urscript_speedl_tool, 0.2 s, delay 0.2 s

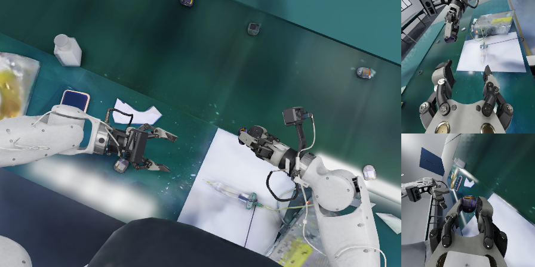R 111 882 220, -75 32 58, 56 78 29, 33. L -73 875 172, 95 28 -16, -24 30 -92, 66. Camera 1047, 0 97 25, 100 0 0

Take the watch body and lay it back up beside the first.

speedl(in_tool([-0.105, -0.147, 0.054, 0.82, 0.39, 0.49]), a=5) # right
rq_move(255) # right
speedl(in_tool([0.039, -0.023, 0.050, 0.12, 0.35, 0.05]), a=5) # left
rq_move(113) # left
